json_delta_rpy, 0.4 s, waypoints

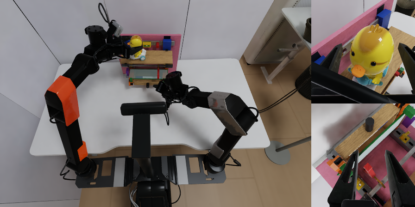R 332 -53 127, 63 54 -55, 1 70 71, 36. L 442 34 322, 59 -78 -22, -80 -60 0, 77. Camera -147 -32 806, 49 -1 -87, -5 -100 -1

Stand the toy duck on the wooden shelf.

{"right": {"position": {"x": 0.4, "y": 0.0, "z": 0.5}, "rotation": {"roll": -0.1, "pitch": 0.2, "yaw": 0.4}, "grip": 0.36}, "left": {"position": {"x": -37.6, "y": 51.8, "z": 20.0}, "rotation": {"roll": -0.5, "pitch": 0.7, "yaw": 0.5}, "grip": 0.77}}
